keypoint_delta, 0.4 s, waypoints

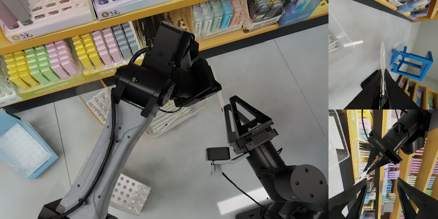R 140 498 167, -46 -4 89, -6 -100 -8, 65. L 115 539 229, 75 63 17, 61 -77 16, 8. Camera 792, 0 95 31, 100 0 0

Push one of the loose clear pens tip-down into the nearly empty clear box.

R502501501500505500499496499 L500499500493507502503495505
